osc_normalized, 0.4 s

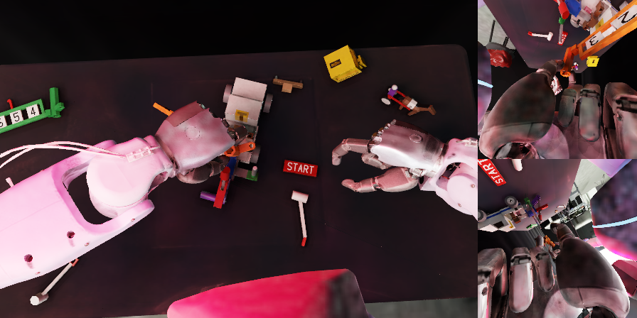R 349 -178 208, -11 71 -69, -94 -29 -15, 29, tips -52 -69 199, -48 -107 199, -28 -75 101, -8 -76 93, 11 -84 84. L 399 21 260, 9 -31 -95, 77 -58 27, 18, tips -46 82 193, -45 109 192, -28 79 97, -7 80 91, 12 87 82. Camera 240 24 946, 20 -2 -98, -11 -99 0

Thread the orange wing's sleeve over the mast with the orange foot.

[-0.002, 0.004, 0.001, 0.000, 0.000, 0.000, 0.32, 0.000, 0.000, 0.000, 0.000, 0.000, 0.000, 0.000, 0.000, 0.000, 0.000, 0.000, 0.000, 0.000, 0.000, 0.000, 0.052, 0.126, -0.048, 0.082, 0.112, 0.153, 1.00, 0.000, 0.000, 0.000, 0.000, 0.000, 0.000, 0.000, 0.000, 0.000, 0.000, 0.000, 0.000, 0.000, 0.000, 0.000]
